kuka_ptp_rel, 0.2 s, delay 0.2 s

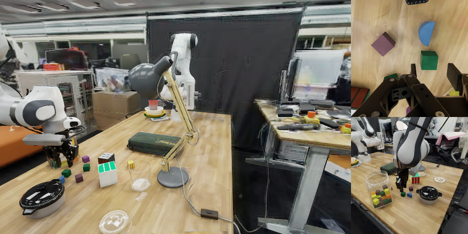R joints 36 34 -7 -125 11 161 -8, 487 263 61, 2 2 -100, -45 90 1, 48. Camera 144 -467 493, 84 46 -30, 48 -88 2

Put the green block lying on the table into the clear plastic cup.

PTP_REL {A1 0.01, A2 -0.04, A3 0.01, A4 -0.04, A5 -0.10, A6 0.07, A7 0.03}
GRIP(48.2)
